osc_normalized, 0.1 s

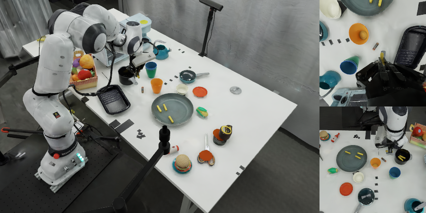R 612 70 127, 0 2 -100, -95 32 0, 11. Camera -273 -717 1110, 56 39 -74, 57 -82 0

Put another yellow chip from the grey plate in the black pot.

[0.003, 0.053, -0.002, 0.001, 0.000, -0.008, 1.00]
